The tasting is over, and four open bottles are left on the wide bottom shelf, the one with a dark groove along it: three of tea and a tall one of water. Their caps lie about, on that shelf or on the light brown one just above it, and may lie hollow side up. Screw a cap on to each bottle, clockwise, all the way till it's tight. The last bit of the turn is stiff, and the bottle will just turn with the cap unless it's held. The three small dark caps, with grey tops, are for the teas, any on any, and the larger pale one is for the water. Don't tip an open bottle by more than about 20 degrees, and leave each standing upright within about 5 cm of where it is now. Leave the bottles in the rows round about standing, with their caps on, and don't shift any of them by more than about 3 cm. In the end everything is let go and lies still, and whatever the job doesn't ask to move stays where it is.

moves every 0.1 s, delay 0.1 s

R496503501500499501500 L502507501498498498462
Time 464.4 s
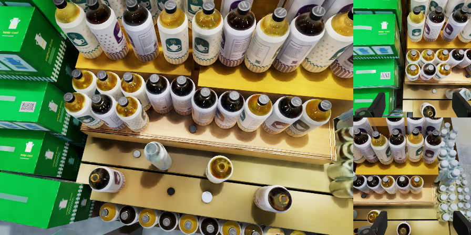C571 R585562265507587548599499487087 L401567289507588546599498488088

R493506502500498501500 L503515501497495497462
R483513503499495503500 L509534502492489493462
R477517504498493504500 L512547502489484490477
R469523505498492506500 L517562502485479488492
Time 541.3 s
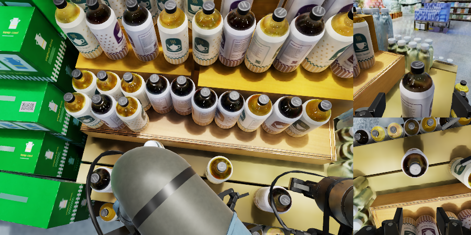C571 R568650253505599515404500529049 L545682238590534528530500405087

R499499500 L497497500
hold
hold
hold
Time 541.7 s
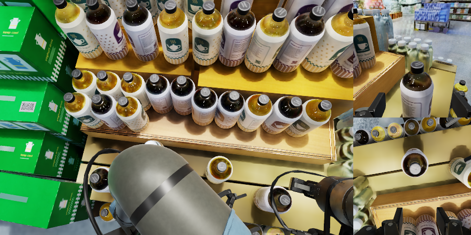C571 R568650253505599515404500529049 L544682238590534528530500405087

hold
hold
hold
hold
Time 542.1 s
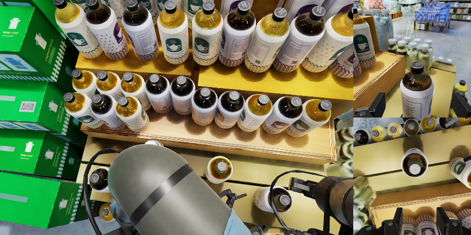C571 R568650253504599515404500529049 L544682238590534528530500405087

hold
hold
hold
hold
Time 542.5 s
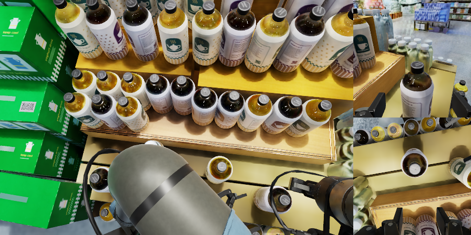C571 R568650253504599515404500529049 L544682238590534528530500405087

hold
hold
hold
hold
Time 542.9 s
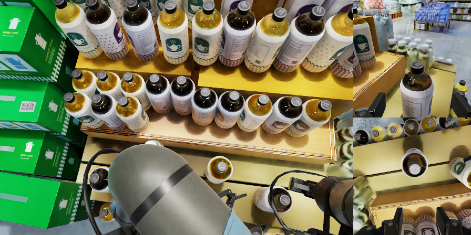C571 R568650253504599515404500529049 L544682238590534528530500405087

done
